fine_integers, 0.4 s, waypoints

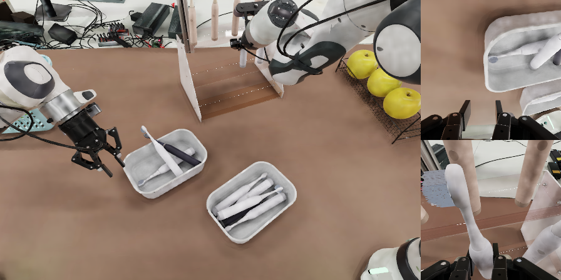R 735 -210 185, 68 12 -72, 18 -98 0, 24. L 271 180 133, -43 -52 -74, 53 -81 26, 39. Camera -111 -69 769, 59 -1 -80, -2 -100 0
73505,-20953,18485,-28419,-2490,-11381,2447,27073,18026,13346,25110,6160,-8082,3910

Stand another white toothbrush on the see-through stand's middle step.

73184,-21165,18104,-27650,-2084,-11850,0,27036,18174,13227,25102,6174,-8093,3918
